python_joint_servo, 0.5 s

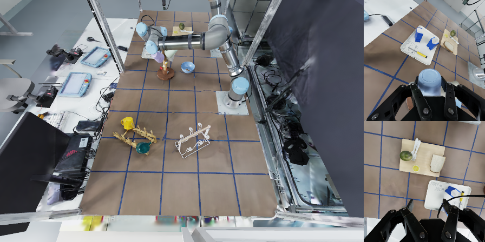R joints 60 -68 66 -88 -90 140, 633 -583 305, -1 1 -100, -17 99 1, 83. L joints -99 -126 -65 -82 53 55, 672 -33 234, -12 -58 -80, -86 -34 38, 62. Camera 447 1137 1015, -2 -49 -87, -100 -1 3
right.servo_j([1.049, -1.179, 1.144, -1.532, -1.567, 2.445])
right.gripper.move(0.083)
left.servo_j([-1.735, -2.191, -1.128, -1.423, 0.931, 0.958])
left.gripper.move(0.062)

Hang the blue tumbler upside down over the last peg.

right.gripper.move(0.084)
left.servo_j([-1.732, -2.187, -1.147, -1.412, 0.931, 0.961])
left.gripper.move(0.021)
